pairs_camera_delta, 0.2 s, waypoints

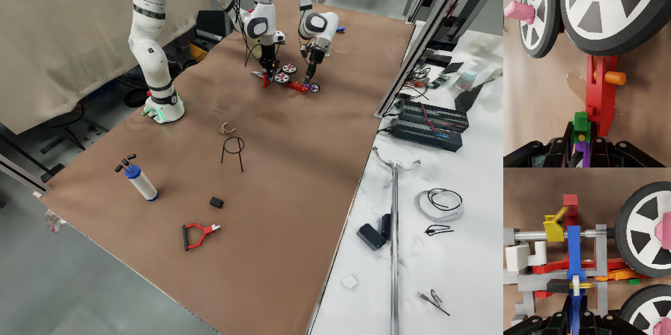R 104 -551 1332, 11 62 78, 86 34 -39, 12. L 313 -487 1294, -35 91 24, 34 -11 93, 20. Camera 852, -2 -57 -82

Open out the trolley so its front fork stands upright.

R: position x=-4 y=-6 z=-5 rotation rx=-3.6 ry=+5.8 rz=-3.9 grip=-12 | L: position x=+0 y=+0 z=+0 rotation rx=+0.1 ry=-0.1 rz=-0.2 grip=-20
